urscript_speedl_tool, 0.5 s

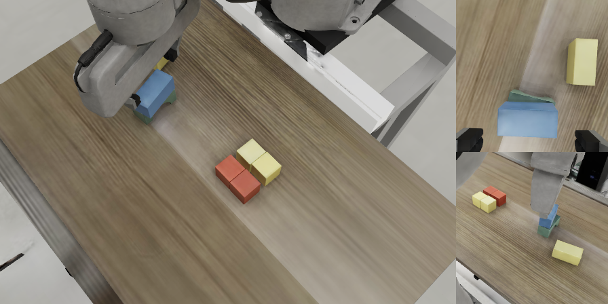R -104 474 349, 0 100 0, 51 0 86, 76. Camera 558, 0 90 44, 100 1 0

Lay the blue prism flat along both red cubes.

speedl(in_tool([-0.001, 0.000, -0.001, 0.00, 0.00, 0.00]), a=5)
rq_move(1)
